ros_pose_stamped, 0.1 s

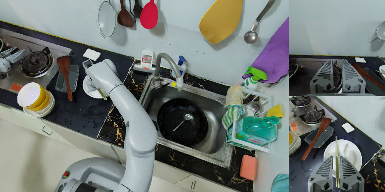R 612 133 260, 29 42 -86, 82 -58 0, 29. L 609 540 373, 93 4 -38, 4 -100 0, 39. Camera 184 -309 1157, 44 16 -88, 34 -94 -1
right_pose: {position: {x: 0.6119, y: 0.1330, z: 0.2595}, orientation: {x: -0.857, y: -0.444, z: -0.232, w: 0.122}}
right_gripper: {position: 0.0293}
left_pose: {position: {x: 0.6093, y: 0.5398, z: 0.3732}, orientation: {x: -0.830, y: -0.017, z: -0.558, w: 0.011}}
left_gripper: {position: 0.0389}

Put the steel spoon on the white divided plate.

right_pose: {position: {x: 0.6118, y: 0.1315, z: 0.2595}, orientation: {x: -0.857, y: -0.443, z: -0.232, w: 0.122}}
right_gripper: {position: 0.0301}
left_pose: {position: {x: 0.6092, y: 0.5397, z: 0.3730}, orientation: {x: -0.830, y: -0.017, z: -0.557, w: 0.011}}
left_gripper: {position: 0.0402}
